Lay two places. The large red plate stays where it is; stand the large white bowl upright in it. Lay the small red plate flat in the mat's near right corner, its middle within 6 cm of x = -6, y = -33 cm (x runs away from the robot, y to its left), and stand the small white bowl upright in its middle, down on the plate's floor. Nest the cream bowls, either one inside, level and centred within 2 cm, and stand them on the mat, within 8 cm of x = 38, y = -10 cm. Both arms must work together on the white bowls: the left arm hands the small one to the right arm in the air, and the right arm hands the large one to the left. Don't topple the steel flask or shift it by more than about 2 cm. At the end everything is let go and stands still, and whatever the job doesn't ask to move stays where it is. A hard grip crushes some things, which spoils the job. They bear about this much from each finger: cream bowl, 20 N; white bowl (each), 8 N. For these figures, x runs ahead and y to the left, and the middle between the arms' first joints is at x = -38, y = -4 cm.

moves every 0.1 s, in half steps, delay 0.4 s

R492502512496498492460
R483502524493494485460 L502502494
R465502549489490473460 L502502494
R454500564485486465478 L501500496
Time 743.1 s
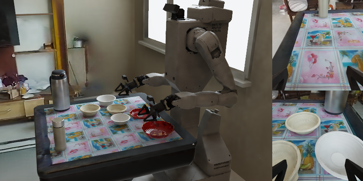C520 R462691753412536469467500594089e613679802 L505687636413535466464502593089e653678697

R444498573484486462493
R443496571484484462500e388510576
R444498567484484462500e380492616
R445500576484482460500e364440706
R444506586483480453500e348396751
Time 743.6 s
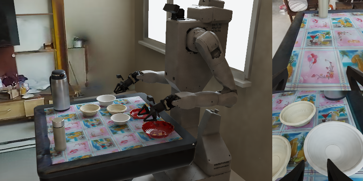C520 R455694766427554458462520590034e601681808 L505687636413535466464502593089e653678697

R437510605480478444500e323352779
R429516608478476437500e300322779
R419518620476474430500e279294773
R419520602480478438500e288302742
R418522587484484443500e299314710
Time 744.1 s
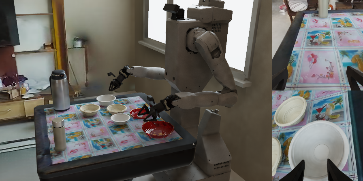C520 R447695774443562446460537584034e582679828 L505687636413535466464502593089e653678697

R425516584488488451500e325330679
R432508582491494459500e350350650
R440502578495496466500e377370624
R448498568496500475500e402392596
R458494557498502482500e428416570
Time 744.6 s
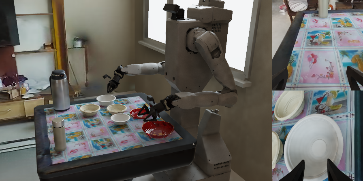C520 R444700777460566436459550577034e568668848 L505687636413535466464502593089e653678697

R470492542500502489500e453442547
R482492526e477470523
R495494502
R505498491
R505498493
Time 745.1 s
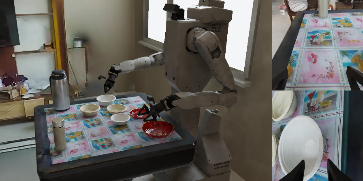C520 R436701787471569434467557575034e555655861 L505687636413535466464502593089e653678697

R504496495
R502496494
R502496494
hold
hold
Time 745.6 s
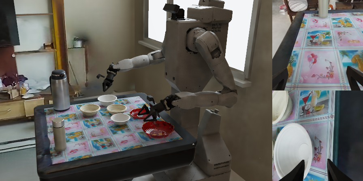C520 R435700788470570435466556576034e552652863 L505687636413535466464502593089e653678697

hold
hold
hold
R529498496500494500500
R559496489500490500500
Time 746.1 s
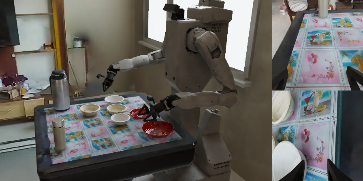C520 R435699787470569434466557575034e553651864 L505687636413535466464502593089e653678697

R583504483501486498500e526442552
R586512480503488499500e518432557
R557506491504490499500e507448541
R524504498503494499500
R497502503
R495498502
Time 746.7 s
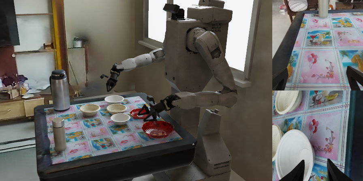C520 R450699782476568431460558571034e556646869 L505687636413535466464502593089e653678697

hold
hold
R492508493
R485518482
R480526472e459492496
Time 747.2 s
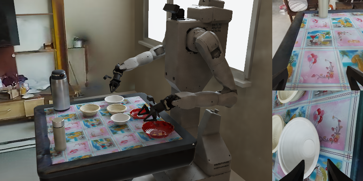C520 R451700783476569431459557571034e556642872 L505687636413535466464502593089e653678697

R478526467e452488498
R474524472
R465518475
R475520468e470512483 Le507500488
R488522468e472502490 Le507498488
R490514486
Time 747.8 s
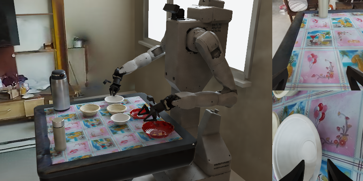C520 R450708776478570431460558571034e551642870 L505687636413535466464502593089e653678697

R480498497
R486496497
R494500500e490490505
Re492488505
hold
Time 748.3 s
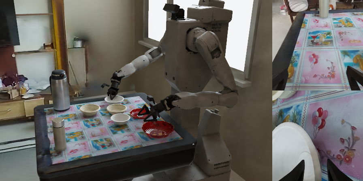C520 R447712770478569431459558571034e545645867 L506687635413535465464503593089e653678696

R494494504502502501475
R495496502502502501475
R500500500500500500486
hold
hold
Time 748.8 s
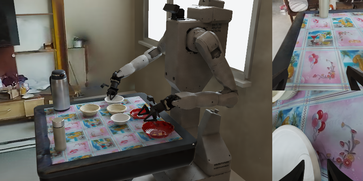C520 R446713770477569432459557571023e544644867 L506687636413535465464503593089e653678696

hold
R499488502 L497494514508504496460
R500474500 L496490528516508491460
R503448499 L489476554527514484462
R499426502e482444532 L482462568536518483483
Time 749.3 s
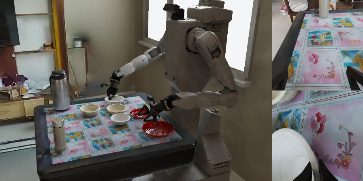C520 R446713770477569432460557572010e544643868 L506687636413535465464503593089e653678696

R506416496e478432537 L479454575540520483500
R506410494 L480454574538518482500
R523432455 L481456572539518480500e494496268
R544466420 L485460582541524474500e489482211
R562492386e494548468 L489462596549530464500e460474203
